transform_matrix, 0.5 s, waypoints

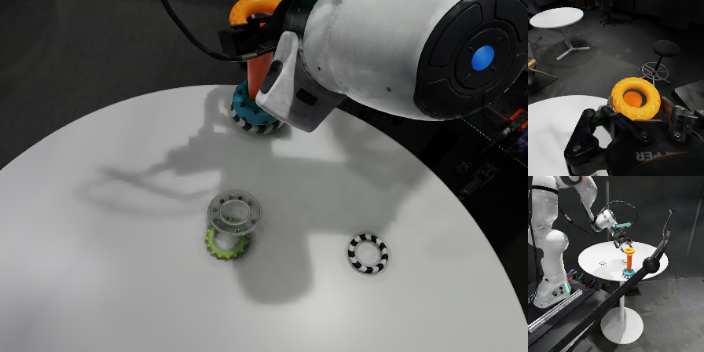R 461 -231 219, -25 -77 -59, -95 32 -1, 85. Camera 729 62 573, -30 -32 -90, -75 66 1
matrix: -0.202 -0.946 -0.255 0.461 -0.555 0.325 -0.766 -0.231 0.807 -0.013 -0.591 0.219; gripper: 0.085

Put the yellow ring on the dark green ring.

matrix: -0.185 -0.950 -0.251 0.463 -0.566 0.311 -0.763 -0.243 0.803 0.001 -0.595 0.130; gripper: 0.045
